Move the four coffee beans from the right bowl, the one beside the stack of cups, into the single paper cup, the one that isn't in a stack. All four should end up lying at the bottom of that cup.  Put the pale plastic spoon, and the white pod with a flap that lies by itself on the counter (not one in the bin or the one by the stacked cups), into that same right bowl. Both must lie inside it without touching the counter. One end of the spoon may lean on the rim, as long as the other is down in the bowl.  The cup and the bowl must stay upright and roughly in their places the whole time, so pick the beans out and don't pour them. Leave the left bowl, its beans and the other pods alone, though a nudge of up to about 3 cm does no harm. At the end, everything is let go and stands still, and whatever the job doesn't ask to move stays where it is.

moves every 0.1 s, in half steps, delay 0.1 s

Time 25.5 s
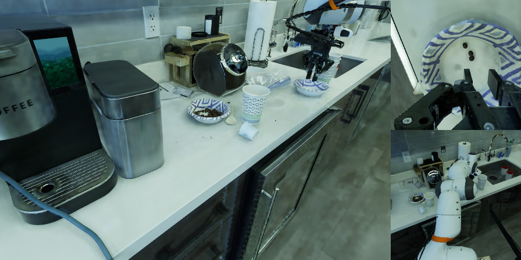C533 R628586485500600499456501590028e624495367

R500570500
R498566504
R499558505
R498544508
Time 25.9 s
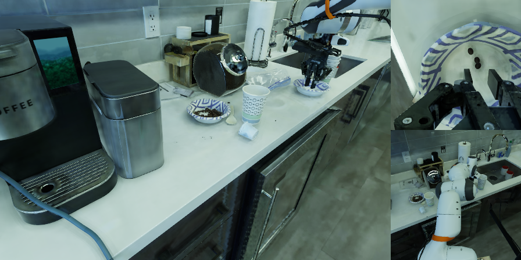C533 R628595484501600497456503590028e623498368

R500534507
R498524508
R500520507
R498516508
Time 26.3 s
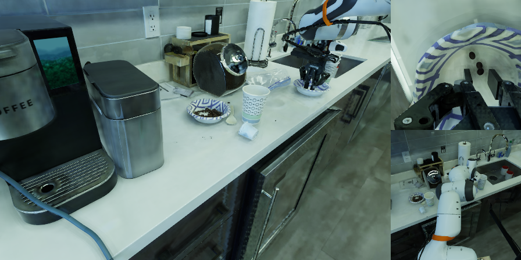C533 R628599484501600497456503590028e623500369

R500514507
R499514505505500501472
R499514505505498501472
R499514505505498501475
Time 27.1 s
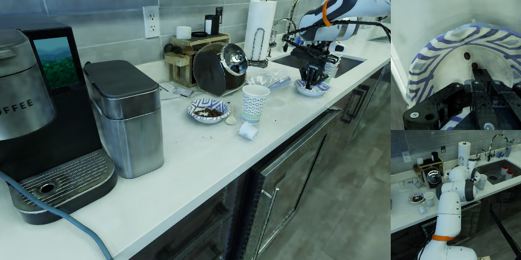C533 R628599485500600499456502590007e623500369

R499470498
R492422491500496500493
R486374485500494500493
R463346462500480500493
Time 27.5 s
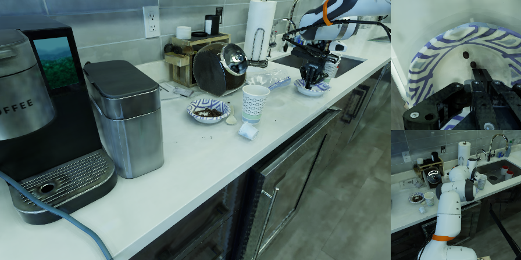C533 R628597486500600500456500590007e623499368

R465372458497482499493
R449378435495472496493
R433394414494462494493
R417396398494454494493
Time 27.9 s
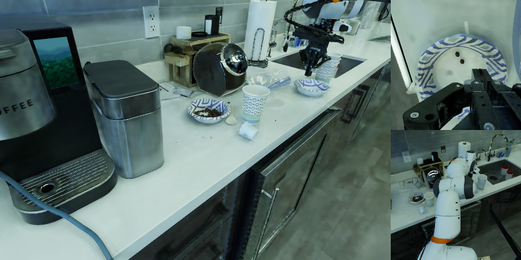C533 R622579484498600502446497584007e622489363

R418404396494456494493
R427412397494460494493
R440428401494464494493
R447440406494466494493
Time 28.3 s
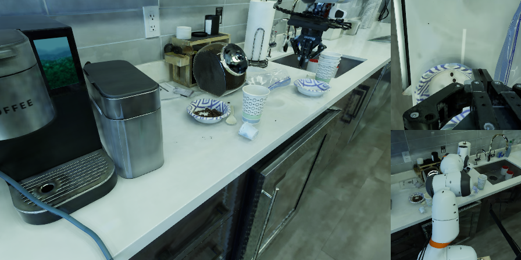C533 R607568474498600502430497571007e619478355

R446456409494466494493
R445464410497466495493
R443472411497466495493
R442478413499468494493
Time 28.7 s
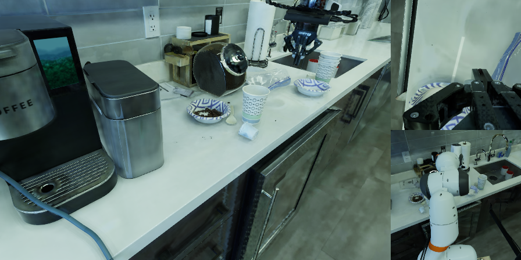C533 R596563463498600500418498558007e617471347

R444480420501468495493
R443482422503468493493
R444482424504468495493
R444482427504468495493
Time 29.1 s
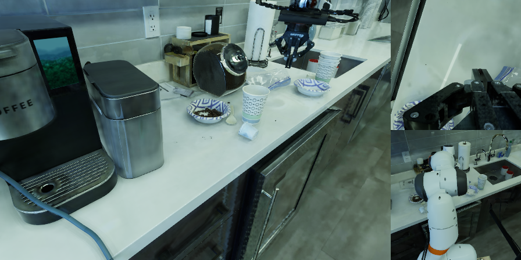C533 R585563453498600498410499543007e616467341

R444482427504468495493
R445480428504468495493
R446482430504468495493
R447482432504468495493
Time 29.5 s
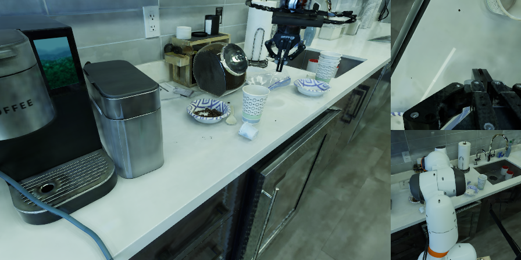C533 R573563443498600498404499528007e615463335

R447482432504468495493
R446482435504468495493
R447482436505474497493
R453482442505480497493
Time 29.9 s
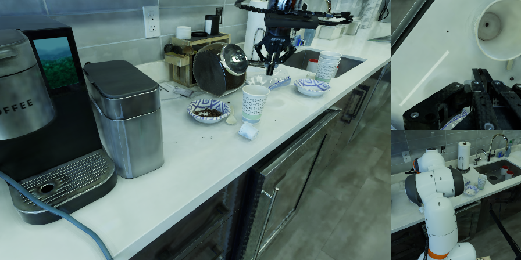C533 R563563434499600497401499513007e614461331

R468484456507486496493
R479490466506492494493
R486496473506496494493
R490498480504500495493
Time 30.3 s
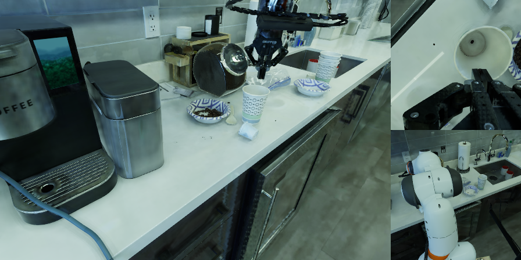C533 R553563425499600498400499503007e613460328

R492498484505502497493
R494496487505504497493
R499492491505504497493
R503494493505504497493
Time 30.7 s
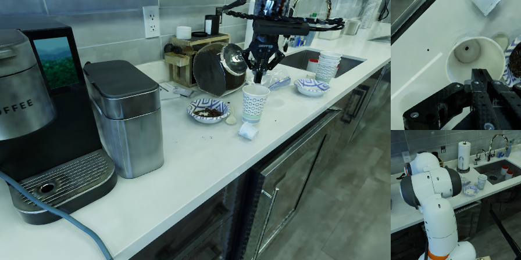C533 R550565422499600498400499501007e612460328

R505496497505504497493
R506500499504506495493
R507502500504506495493
R508498502504506495493
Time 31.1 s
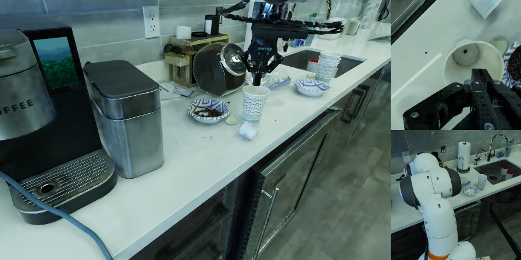C533 R550567421499600497400499501007e612460327

R508494505507504496493
R506492506507504496493
R507490507505504497493
R509488506504506495493
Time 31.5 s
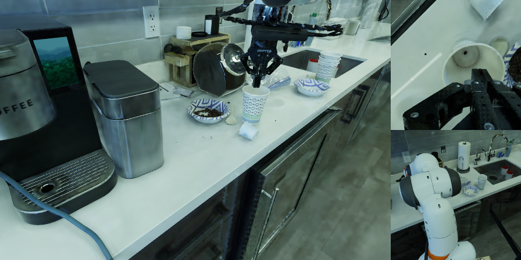C533 R549568421498600498400498501007e612460327

R509486506504506495493
R509486506504504495493
R505488504
R504490502
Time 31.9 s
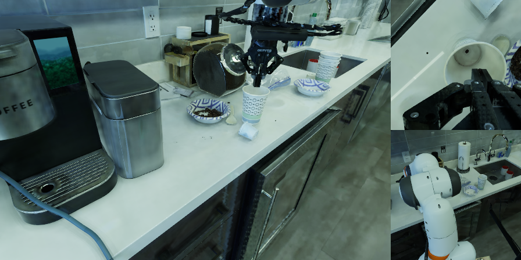C533 R550568421500600499400500503007e612460327

R504494502
R504498500
hold
hold
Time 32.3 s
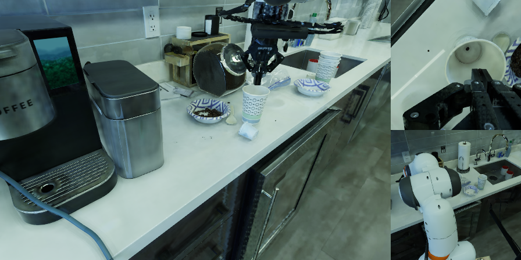C533 R550566422500600501400500503007e612459326

hold
hold
hold
hold
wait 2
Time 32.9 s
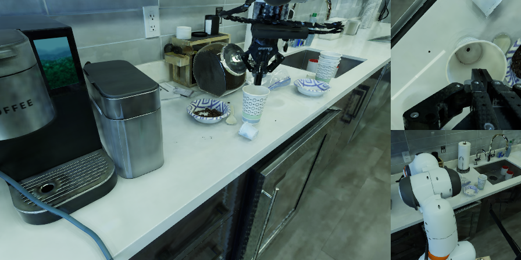C533 R550567422501600500400501503007e612459326

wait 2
R495518496
R495534491
R495556491
R493572497
R493574504
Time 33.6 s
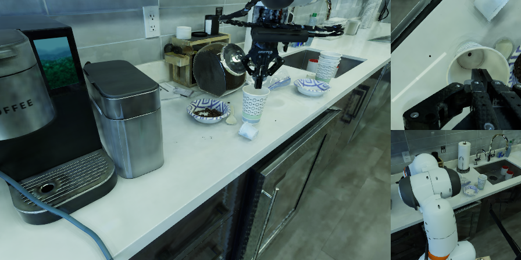C533 R551570420502600499400502503007e612460327

R493568507
R492554510
R492540510
R491528508505502504514
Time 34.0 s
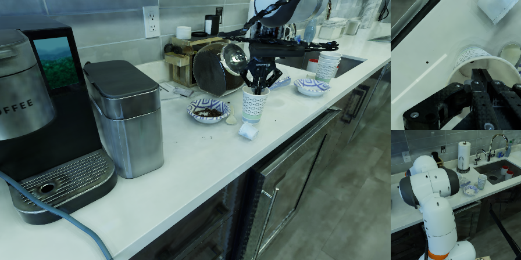C533 R551578419502600498400502503007e610462329

R491520508505502504505
R493514507505502504505
R493510507
R493478507
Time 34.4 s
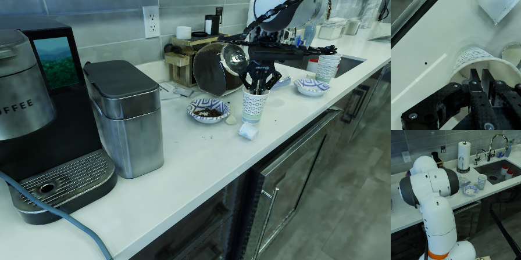C533 R551580419502600498400502503012e610462330

R493448507
R502404511502504503515
R513366513501506502515
R537380526500510500513
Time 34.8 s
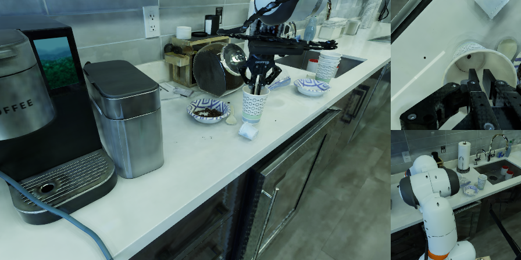C533 R550574421501600500400501503019e611461329

R557410540500512500500
R573460551498514501500
R580496559497514499500
R578514562496514500500
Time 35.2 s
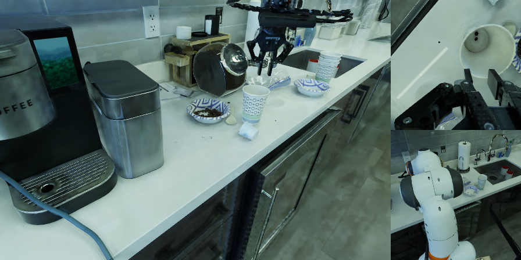C533 R558560427501600502400500510028e615459326

R572520564496512500500
R567520567497512502500
R565520568497512502500
R563520569496512505500
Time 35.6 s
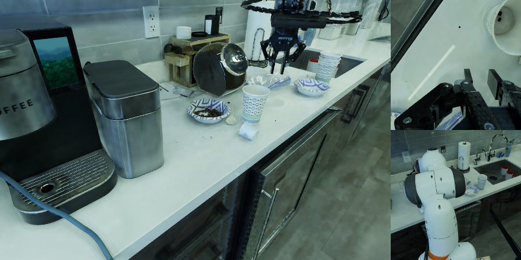C533 R570562435502600502402502518028e616460329

R563520572496512505500
R563520572496510505500
R563522572496510505500
R562522570496512505500
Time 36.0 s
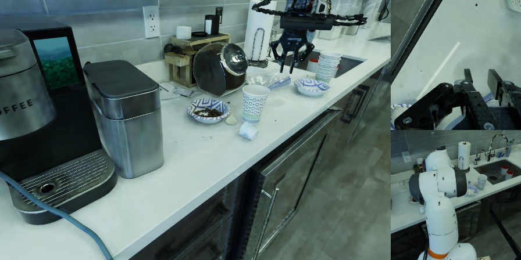C533 R582564445503600502403502525028e617462334

R562522570496512505500
R563520572496512505500
R563520572496512505500
R564520574497512507500
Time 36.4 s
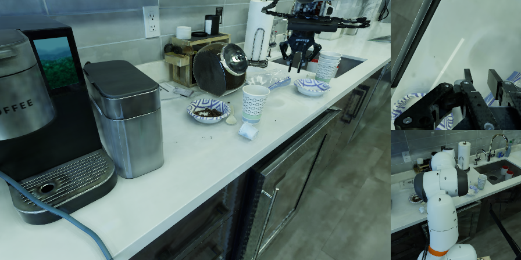C533 R593567454503600502405502532028e618466340

R564522574497510507500
R564522574497510507500
R564524574494510506500
R564524574494512506500
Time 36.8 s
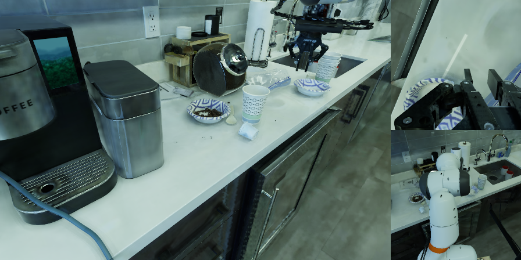C533 R603568462503600502407502538028e619469345

R563524576497512507500
R563526576497512507500
R565526575497510507500
R557536571497508507500
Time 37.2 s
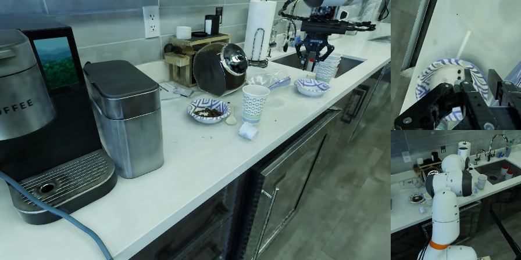C533 R615571472503600501411502546028e621477354

R549542564497504507500
R535544554497502507500
R521548541499500505500
R509544530499498505500
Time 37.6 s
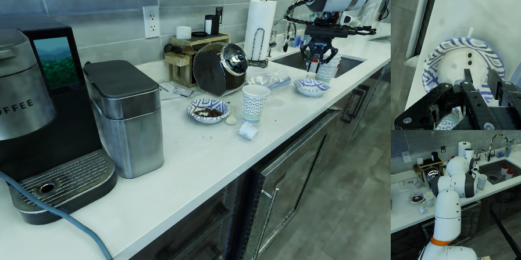C533 R624576479503600500413503549028e623484360

R502540522499498505500
R500534519500498507500
R502530518500498507500
R503528517500498507500
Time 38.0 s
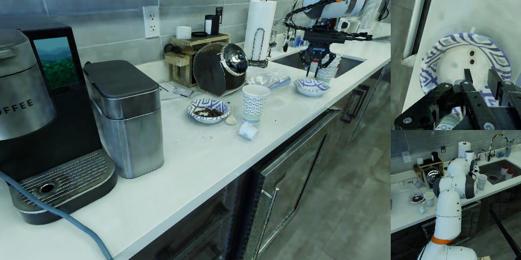C533 R625580481504600499413504549028e624488363

R503528517501498509500
R502524515502498508500
R499522514502498508500
R498522515502498508500
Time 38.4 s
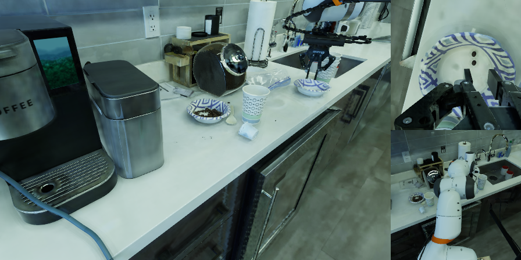C533 R625583481504600499413504549028e624490364

R497518514502496508500
R498516515502496508500
R498512515502498508500
R498512515502498508500
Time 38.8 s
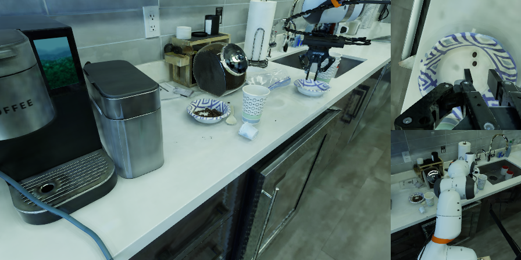C533 R625584481504600498413504549028e624490364

R498510515502498508500
R497510514502498508500
R498510513501498506500
R498508508
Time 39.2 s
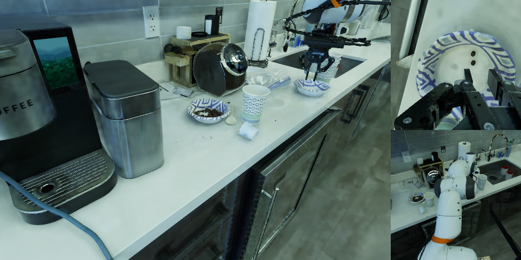C533 R625585482502600499413502549028e624491365

R497504507
R495502503
R496498500
R496498498
